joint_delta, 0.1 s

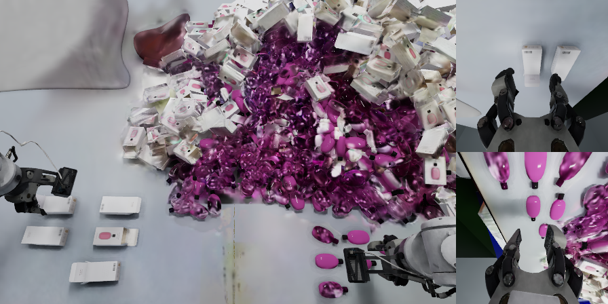R joints 3 -1 -27 -126 -47 -41 57, 239 -355 97, 0 0 -100, 100 0 0, 49. L joints -20 -32 59 -71 65 -47 4, 396 512 93, 0 0 -100, -100 0 0, 66. Camera 196 16 805, 43 0 -90, 0 -100 0

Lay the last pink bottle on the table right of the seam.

done
